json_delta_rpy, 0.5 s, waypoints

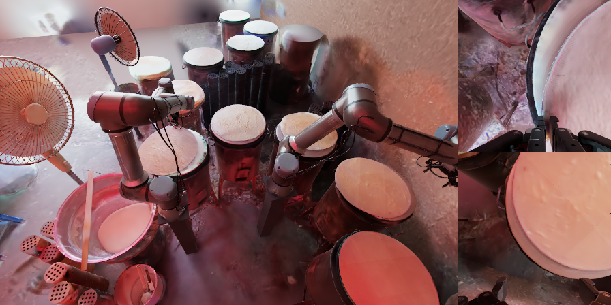R -229 -964 962, 0 0 -100, 99 17 0, 87. L 544 235 861, 0 0 -100, -92 39 0, 9. Camera -548 115 1823, 62 -14 -77, -22 -98 0

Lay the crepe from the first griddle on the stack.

{"right": {"position": {"x": 0.0, "y": 0.0, "z": -0.2}, "rotation": {"roll": 0.1, "pitch": 0.0, "yaw": 0.0}, "grip": 1.00}, "left": {"position": {"x": 12.4, "y": -2.8, "z": 10.3}, "rotation": {"roll": -0.1, "pitch": -1.4, "yaw": 0.6}, "grip": 0.00}}
